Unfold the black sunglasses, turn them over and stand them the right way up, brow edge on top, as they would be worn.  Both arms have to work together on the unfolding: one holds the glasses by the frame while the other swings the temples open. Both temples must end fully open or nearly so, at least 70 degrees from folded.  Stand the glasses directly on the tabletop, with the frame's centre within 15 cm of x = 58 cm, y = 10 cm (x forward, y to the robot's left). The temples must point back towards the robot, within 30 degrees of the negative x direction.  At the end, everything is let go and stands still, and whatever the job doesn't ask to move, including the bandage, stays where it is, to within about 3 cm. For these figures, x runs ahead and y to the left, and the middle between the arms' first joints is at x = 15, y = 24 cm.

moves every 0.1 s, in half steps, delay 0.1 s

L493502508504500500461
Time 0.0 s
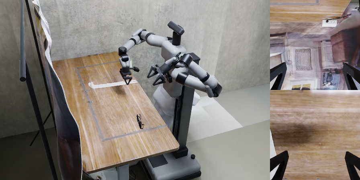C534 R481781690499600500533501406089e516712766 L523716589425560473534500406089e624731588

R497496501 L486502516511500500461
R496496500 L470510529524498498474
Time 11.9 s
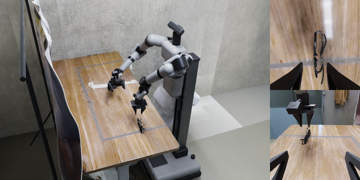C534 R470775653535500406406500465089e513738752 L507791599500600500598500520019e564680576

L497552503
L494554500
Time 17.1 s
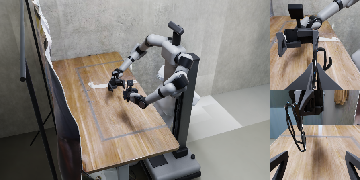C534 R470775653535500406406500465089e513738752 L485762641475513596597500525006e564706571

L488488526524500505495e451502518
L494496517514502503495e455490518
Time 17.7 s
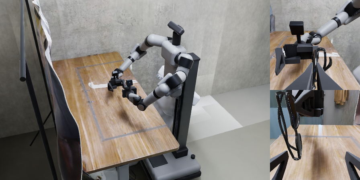C534 R470775653535500406406500465089e513738752 L484760645475499597597499525006e557707573

L497502497
hold
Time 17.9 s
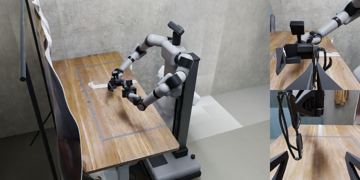C534 R470775653535500406406500465089e513738752 L484760645475499597597499525006e557707573

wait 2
R503504491499500508500
R509510480497500514500
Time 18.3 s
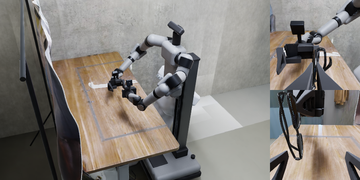C534 R470775652535500406406499465089e513739752 L484760645475500597597499525006e557707573

R512512473498500512500
R510514474
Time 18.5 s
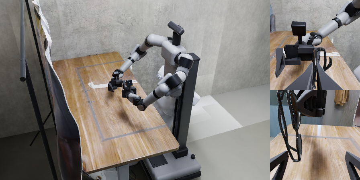C534 R471776649535500406406494465089e513740751 L484760645475500597597499525006e557707573

R507512481
R508508479
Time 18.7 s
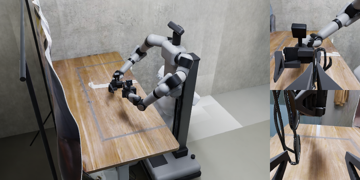C534 R472777647535500406406493465089e513742750 L484760645475500597597499525006e557707573

R508508477
R508508477
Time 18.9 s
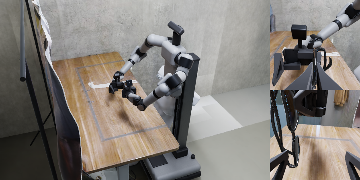C534 R473777645534500406406493466089e513743749 L484760645475500597597499525006e557707573

R510504478
R510504478
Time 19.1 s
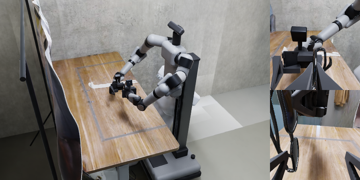C534 R474778643534499406406494466089e513743748 L484760644475500597597499525006e557707573

R517504487
R523500496
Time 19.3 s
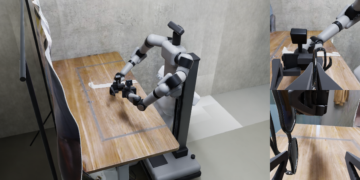C534 R474779642534500406406494466089e513744747 L484760644475500597597499525006e557707573

R526500505
R529508513
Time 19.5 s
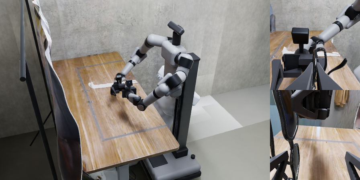C534 R477778640534499406406494466089e513744748 L484760644475500597597499525006e557707573

R531508515
R519504511
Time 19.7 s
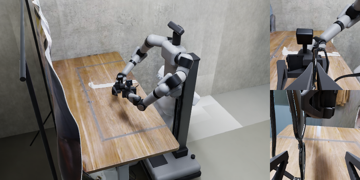C534 R480778642534499406406494466089e514743750 L484760644475500597597499525006e557707573

R519504511
R523504513
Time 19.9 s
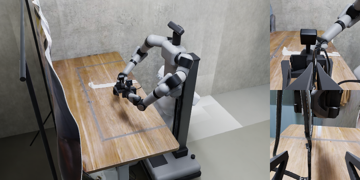C534 R481778642534500406406494466089e515742751 L484760644475500597597499525006e557707573

R531508514
R520508509
